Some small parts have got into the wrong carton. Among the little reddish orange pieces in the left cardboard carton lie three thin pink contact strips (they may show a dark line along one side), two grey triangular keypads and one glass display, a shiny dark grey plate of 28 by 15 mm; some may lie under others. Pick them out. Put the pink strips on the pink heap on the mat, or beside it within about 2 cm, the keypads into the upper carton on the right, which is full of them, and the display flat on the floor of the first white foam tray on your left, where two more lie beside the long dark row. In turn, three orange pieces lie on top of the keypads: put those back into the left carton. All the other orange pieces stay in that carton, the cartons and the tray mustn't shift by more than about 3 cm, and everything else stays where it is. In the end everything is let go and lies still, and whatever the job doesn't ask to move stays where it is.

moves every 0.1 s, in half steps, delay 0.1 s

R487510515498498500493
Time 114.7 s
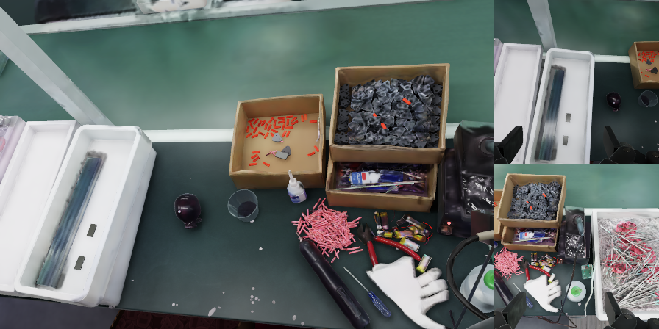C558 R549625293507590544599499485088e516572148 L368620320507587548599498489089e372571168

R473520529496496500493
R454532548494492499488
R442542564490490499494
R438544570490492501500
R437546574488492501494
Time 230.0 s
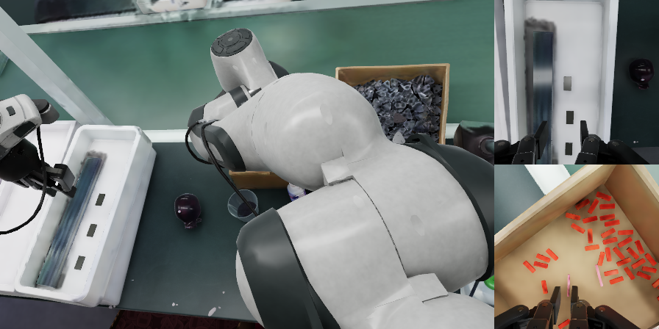C558 R463712374499600500567500574016e504587278 L369665339500600500598500482040e381545232

R498502502500506498500
R498500500500506498500
R498500502500506498500
R498500500500506498500
hold
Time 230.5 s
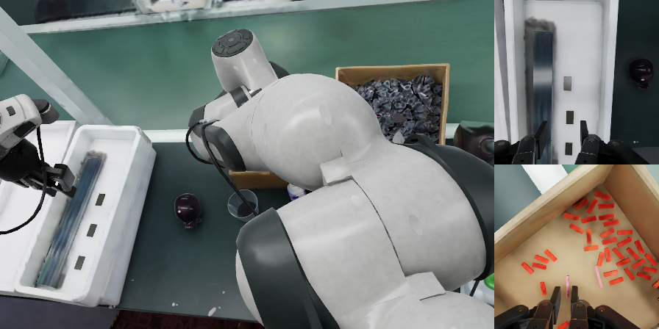C558 R463712374499600501569500573016e504587278 L369665339500600500598500482040e381545232

hold
hold
hold
hold
hold
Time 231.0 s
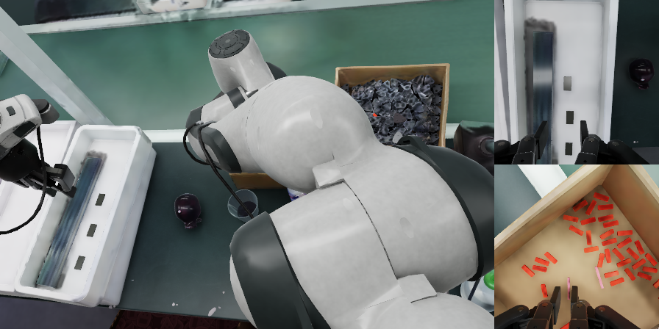C558 R462712374500600501570500572016e503588278 L369665339500600500598500482040e381545232

R500504504
R499508508
R499510508
R499512506
R500510502
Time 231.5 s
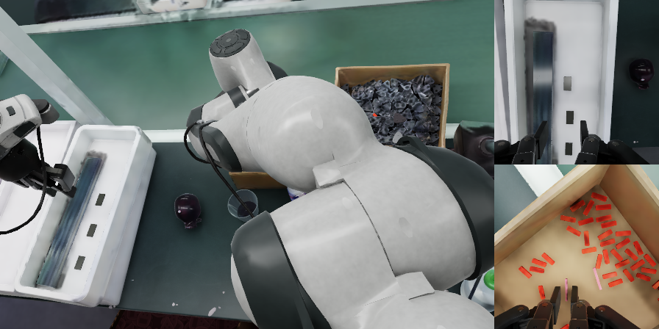C558 R463713375500600500570500572016e503589278 L369665339500600500598500482040e381545232

R500508502
R500504500
R500502500
hold
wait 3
R500502500500498500483
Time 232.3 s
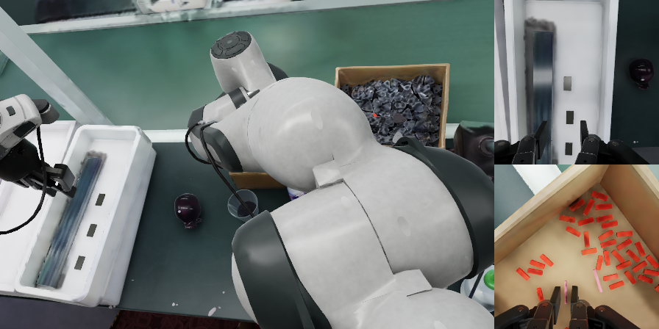C558 R463714375500600500570500572016e503589279 L369665339500600500598500482040e381545232

R500502500500498500483
R500502500500498500487
hold
hold
hold
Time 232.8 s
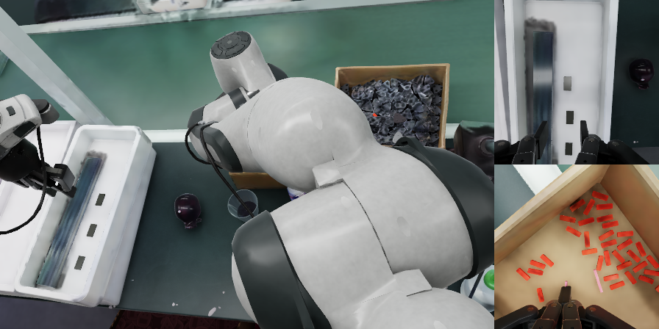C558 R463714375500600500570500572001e503589279 L369665339500600500598500482040e381545232

hold
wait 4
R502492500
R502482500
R502462500
R502440498
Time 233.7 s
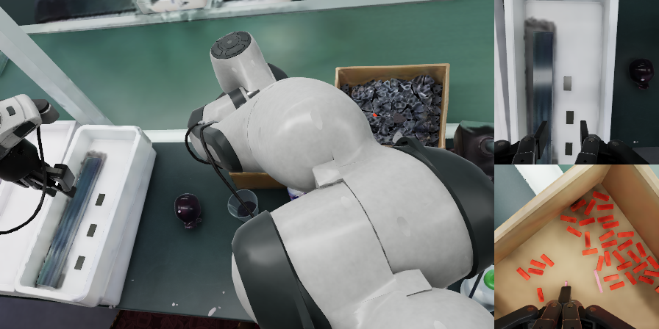C558 R462714375500600500569500572001e503588278 L369665339500600500598500482040e381545232

R505410493
R509384485
R512366479
R515356470
R515394466
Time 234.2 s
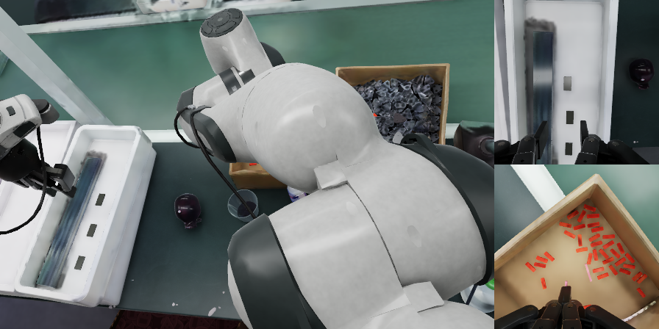C558 R463698378501600502569498572001e504583275 L369665339500600500598500482040e381545232

R513434465
R509470465
R507490467
R503494470
R504490474
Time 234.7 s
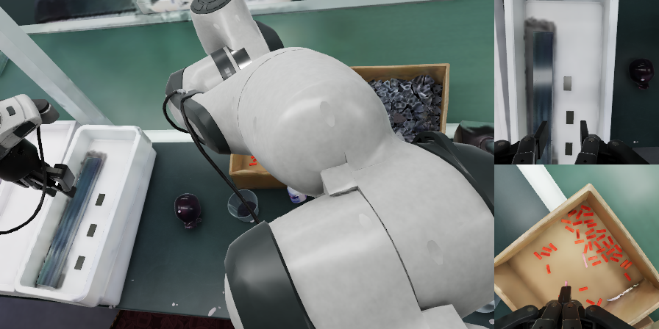C558 R464691376501600501569498572001e505578272 L369665339500600500598500482040e381545232

R502486480
R503484486
R503486490
R501492494
hold
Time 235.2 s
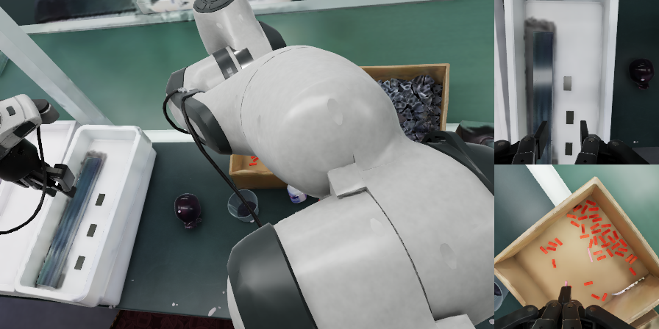C558 R465689373500600500569500572001e506576271 L369665339500600500598500482040e381545232

R500504500
R498506502
R498506504
R499504506
R499504506
R499504506
R499504506
R499504506
R499504506
R500484504
R500464500
R512440475502502500499
